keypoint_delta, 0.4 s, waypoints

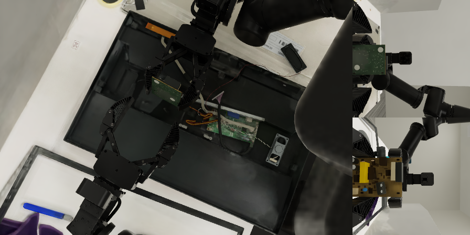R -23 830 193, -46 -14 -88, -89 0 46, 63. L -41 788 160, 49 0 87, 87 0 -49, 88. Camera 980, 0 98 18, 100 0 0

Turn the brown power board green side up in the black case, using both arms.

R501500501463499519535499482 L500499500
